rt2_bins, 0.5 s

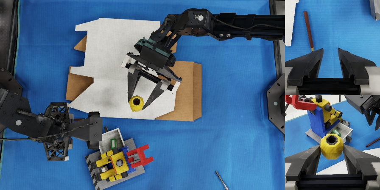R -10 21 151, -82 42 -40, 46 89 -2, 35. L -89 227 45, 1 0 -100, -100 -3 -1, 25. Camera -129 24 789, 20 -2 -98, 1 -100 2

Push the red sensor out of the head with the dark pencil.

0 127 119 129 129 128 128 255 146 117 127 127 128 131 179
